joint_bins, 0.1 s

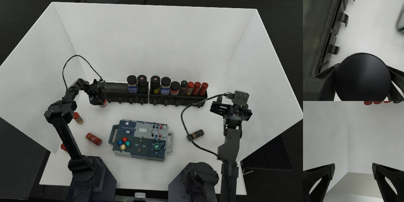R joints -10 -56 41 -10 32 8, 273 -370 462, 92 -24 -31, 25 97 0, 66. L joints 13 22 7 -28 63 99, 439 310 145, 8 -41 -91, -96 -28 4, 61. Camera -161 -48 1096, 54 3 -84, 5 -100 0

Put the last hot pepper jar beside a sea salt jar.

128 128 128 128 128 128 255 121 135 104 130 147 131 79
